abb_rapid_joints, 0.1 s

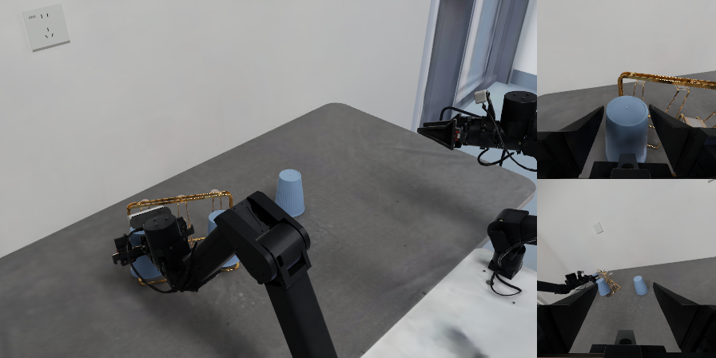R joints 3 18 37 -22 -21 18, 218 -232 315, 92 39 -10, 34 -88 -34, 90. L joints 4 114 62 39 17 4, 559 292 134, 94 -22 -25, -23 -97 0, 75. Camera -265 710 859, 60 -58 -56, -70 -71 -1
T_ROB_R: MoveAbsJ [3.0,18.5,37.3,-21.9,-20.6,18.1], vmax, fine, tool0;
T_ROB_R: g_MoveTo 90.3;
T_ROB_L: MoveAbsJ [4.5,114.2,62.1,39.0,16.6,4.4], vmax, fine, tool0;
T_ROB_L: g_MoveTo 74.7;

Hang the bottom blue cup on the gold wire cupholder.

T_ROB_R: g_MoveTo 90.4;
T_ROB_L: MoveAbsJ [5.1,110.0,59.5,36.8,17.3,4.1], vmax, fine, tool0;
